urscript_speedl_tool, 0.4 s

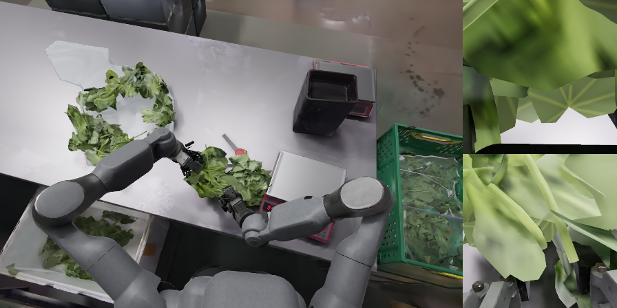R -40 1041 326, -41 64 65, 81 -7 59, 36. L -133 1028 421, 37 93 4, -61 27 -74, 70. Camera 1076, 0 90 44, 100 0 0

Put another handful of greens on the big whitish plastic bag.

speedl(in_tool([0.001, 0.000, 0.004, 0.00, 0.00, 0.00]), a=5) # right
rq_move(154) # right
speedl(in_tool([0.002, 0.000, 0.002, 0.00, 0.00, 0.00]), a=5) # left
rq_move(54) # left
